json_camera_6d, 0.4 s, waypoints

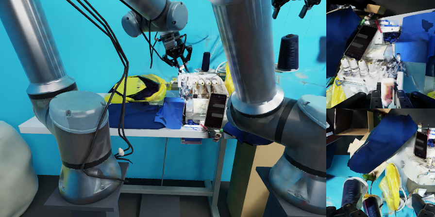R 439 -322 656, 4 64 77, -100 0 5, 88. L 87 -177 814, 39 70 60, -92 27 29, 22. Camera 374, 1 -93 -37
{"right": {"position": [0.439, -0.322, 0.656], "rotation": [-0.032, 0.768, -0.640, -0.999, 0.001, 0.051], "gripper": 0.088}, "left": {"position": [0.087, -0.177, 0.814], "rotation": [-0.042, 0.665, -0.746, -0.920, 0.266, 0.289], "gripper": 0.022}}

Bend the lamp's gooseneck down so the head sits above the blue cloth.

{"right": {"position": [0.439, -0.322, 0.656], "rotation": [-0.032, 0.768, -0.640, -0.999, 0.001, 0.051], "gripper": 0.088}, "left": {"position": [0.066, -0.183, 0.840], "rotation": [0.046, 0.608, -0.793, -0.908, 0.357, 0.221], "gripper": 0.000}}
